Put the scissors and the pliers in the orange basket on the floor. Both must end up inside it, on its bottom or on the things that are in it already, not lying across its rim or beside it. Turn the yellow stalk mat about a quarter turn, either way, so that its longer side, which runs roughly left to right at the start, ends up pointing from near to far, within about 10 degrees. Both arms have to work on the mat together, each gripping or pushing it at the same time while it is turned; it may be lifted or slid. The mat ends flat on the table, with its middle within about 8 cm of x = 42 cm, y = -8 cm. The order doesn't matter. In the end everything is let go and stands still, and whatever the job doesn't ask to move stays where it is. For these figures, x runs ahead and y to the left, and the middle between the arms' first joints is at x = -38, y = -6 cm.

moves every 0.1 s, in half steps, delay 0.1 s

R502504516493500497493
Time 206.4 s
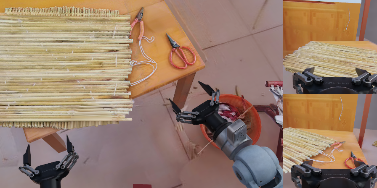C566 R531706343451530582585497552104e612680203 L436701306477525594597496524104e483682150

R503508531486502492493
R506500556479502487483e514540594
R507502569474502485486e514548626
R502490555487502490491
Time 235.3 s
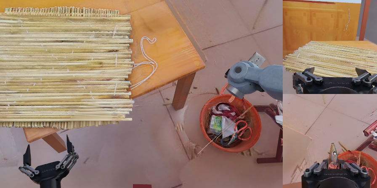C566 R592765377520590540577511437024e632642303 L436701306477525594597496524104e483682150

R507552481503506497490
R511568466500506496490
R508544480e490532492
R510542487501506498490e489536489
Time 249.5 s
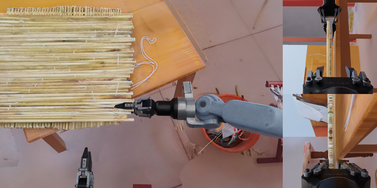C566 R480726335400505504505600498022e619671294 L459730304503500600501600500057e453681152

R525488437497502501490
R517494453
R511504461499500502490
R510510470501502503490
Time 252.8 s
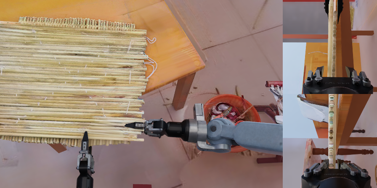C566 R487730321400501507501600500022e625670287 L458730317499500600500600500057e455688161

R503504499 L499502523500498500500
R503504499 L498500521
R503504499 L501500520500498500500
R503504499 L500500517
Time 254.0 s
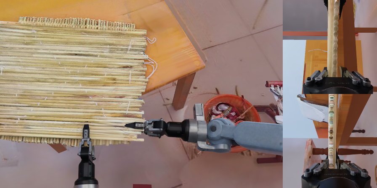C566 R487730321400501507501600500022e625670287 L457729326495499600500600501024e457692169

R503504499 L503506499498500499480
R503504499 L501506498498500499480
R503504499 L501506498498500499480
R503504499 L503506499
R503504499 L503506499
R503504499 L501506498
R503504499 L501506498
R503504499 L503506499
R503504499 L500506500
R503504499 L501506498
R503504499 L501506498
R503488499501500503490 L500488500500500500490
R503474499503500503490 L501472498501500503490
R501450498507500505514 L502444505505506504490
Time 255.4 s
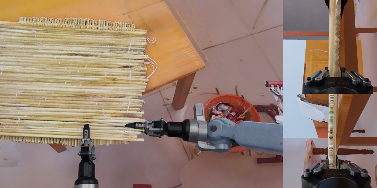C566 R488730321400501507501600500022e626670287 L457729326495499600500600501022e457692169

R496428500508500507500 L499420513510510506490
R477422510507500509496 L485412533512522507490
R462428515508500507490 L475414552513532505490
R446446522506502507492 L457438560511532504490
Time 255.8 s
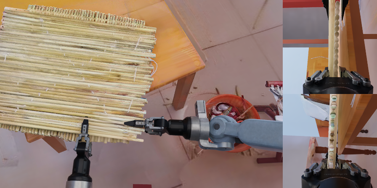C566 R487721320400500506500600504026e628667287 L458720329509498600498600502022e449690169

R438464525505502504500e468528505 L447460563507530503490
R459478516e476522501 L462474541506518502490
R461480521 L464476542506520502490
R447486524 L462482552504530500490
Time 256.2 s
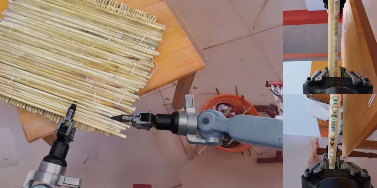C566 R477717323400499506500600507023e624671289 L451715338528496596497600505022e435688182

R435482528501500503500 L450476562506532500490
R436482531502502501500 L450476562507530498490
R448484529502510501500 L457480554504526500490e440466607
R455484527503516503500 L463480550504520500490e446458599
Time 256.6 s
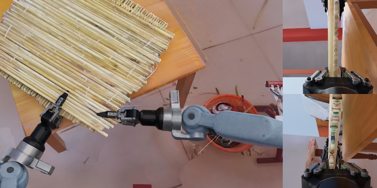C566 R466717327400501507501600507023e616675291 L444715348550496587499600506022e425685200

R451484526500522504487 L467480551504512500508
R445486525500528504487e459546467 L466482558503504497500
R441486524500532504488e451552461 L469480563504496495500
R439484523500534504490 L472476564505494493500e491478565
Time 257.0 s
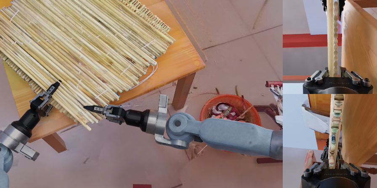C566 R455717333403501525503600508023e608682288 L437716357556496583499600505023e419680217

R435484522500532504490 L475476559505494493500e489474560
R439484519500528504490 L476478551503494497500
R462486509501516503490 L486480535503496497500
R467488508501514503490 L491480529504498495500
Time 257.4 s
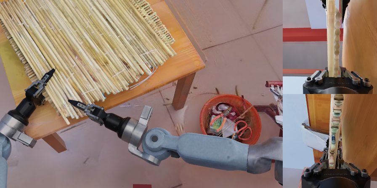C566 R444717338411501545504600507023e595691282 L432715367553495585501600505023e418677227

R465486512501518503490 L488478530504496495500e496482533
R464486509500518504490 L484478528505496498500e491478529
R472488506500512504490 L491480522
R478488506501510503490 L492480520503498497500
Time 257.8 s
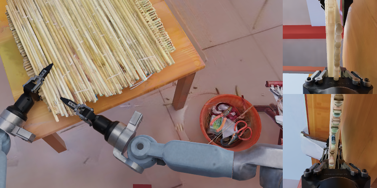C566 R438717340417501555505600507023e587694279 L429715371551495586502600505023e418675232

R482486508501508503490 L495478517504498495500
R483484506500508504490 L495476517504498495500
R483486506503508503490 L495476517505498498500e493484517
R484484509503508503490 L495476517505498498500e491482518
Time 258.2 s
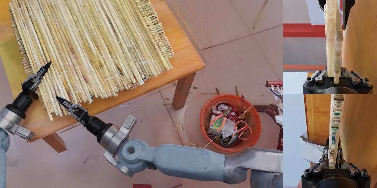C566 R435717341420501560505600506023e581696277 L428716373550495587503600505023e418674234

R484486507501506503490 L496478516
R488484504 L496478511
R494484504 L500476511506498496500
R497484503 L503476510506498496500
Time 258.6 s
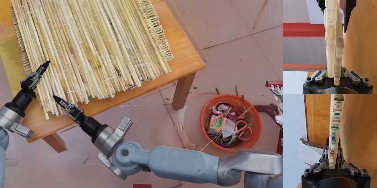C566 R433717342422501563506600506023e578696276 L427716374550495587502600504023e417672236

R497484503 L503476510506500496500
R497484503 L503476510
R497484501 L501476509
R497488501 L502480507
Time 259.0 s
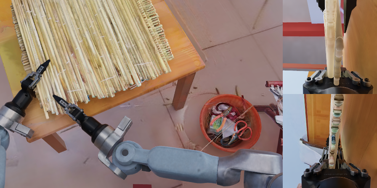C566 R433717342422500563506600506023e577696276 L427715374549494587503600505023e418672237

R498492499 L502486505
R498494499 L501488503
R499496497 L501492503
L501496503
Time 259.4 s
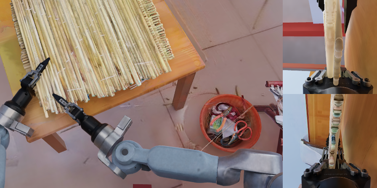C566 R433716343423499563505600507023e577696276 L427713375549493587504600506024e418672237

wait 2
R497502497
R497502497
hold
R496502500494498500490 L495508502493498502500
R494502504487496501490 L491516507487496501500
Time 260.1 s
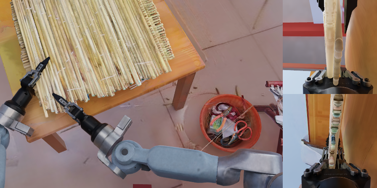C566 R433716343423500564505600506023e577696277 L427713375549493587504600506024e418672237

R490500503478496500490 L490524504478498500500
R490500504473498498490 L490532504473500498500
R499496497479500494520 L493516502485500500490
R509490493489500489521 Le485482500
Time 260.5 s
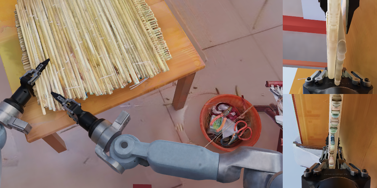C566 R431716344422509562505600492022e577696278 L426718376548505588505600492023e416671235

R518490488488500482530 L497502497498500499489e484480502
R521484491484500476519 L498508493497502501489
R511474494484498476517 L498508493499500502527
R504472500484498476510 L498506495499500502527
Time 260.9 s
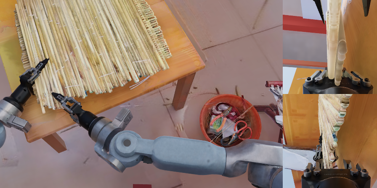C566 R434716340425530559522595479055e580693283 L425717377548506588504599491025e414669236

R500482504484500474506 L486512492497498501520
R496482511486500475500e460484531 L472520489495494502506
R494488510488500480500e458490518 L446516489497488501500e483484493
R496496511489502485500 L430516487497484501500e481484493
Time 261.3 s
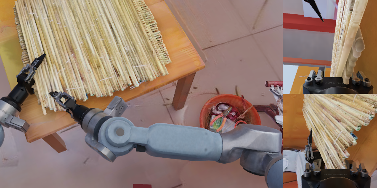C566 R434716339432552552540586468063e575689291 L422716377545504589506600492048e413668235

R499500514494502489500 L447522487496490505500
R500504515495502491500 L442512490497488503500
R504520510491502490500 L431506490497486501500
R503518510493502491500 L435506489497486501500
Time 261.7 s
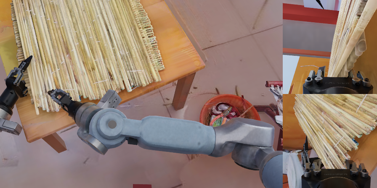C566 R434716340437560549547580463063e570687294 L411717376537505593506599492049e411666234

R503524510496502494500 L442496490497488501500
R503536508496502494500e490508487 L448482490497488501500
R504540506496500494500e493510484 L468494489497494503500
R505538504 L495508491
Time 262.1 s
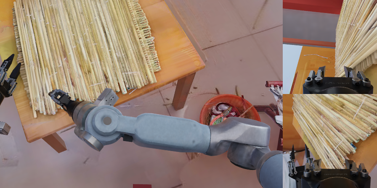C566 R433721340439564547551577461063e568687294 L399712375529505596507600493049e408665230

R518524498 L504516495
R527512487 L502516494e492488503
R534504479 L504516495e492488503
R536502474 L500518494
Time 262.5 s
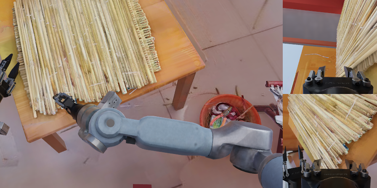C566 R435725340440565547551576460063e569689292 L399712375529504596508599493049e408664230

R540502471 L497508497
R539498472e534514473 L497506497
R528500479e524516471 L497504497
R521494485
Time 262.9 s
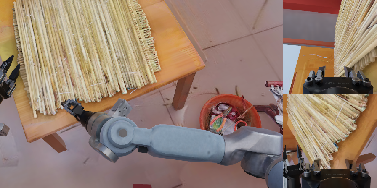C566 R443724333440565547552576461063e576690289 L399714374529507595506599491049e407663230

R520486493
R517484494
R515488495e507508483
R514492497e506510479 Le493488506
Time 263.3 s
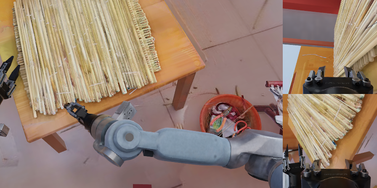C566 R446722331440565547552576461063e579691287 L399714374529507595506599491049e407663230

R511494494 Le493486506
R510492496 L502504501
R512492496
R511496500
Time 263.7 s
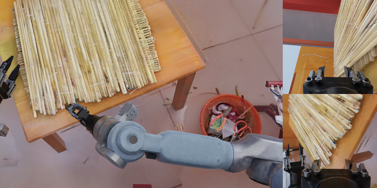C566 R447720329440565546552576461063e580692285 L399714374529507595506599491049e406661231

R507500503e501506486
R505504504e499506487
R504504501
R503502503
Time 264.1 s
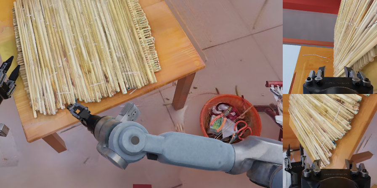C566 R448719329440565547552576461063e580693283 L399714374529507595506599491049e406661231

R505502504
R503502503
hold
hold
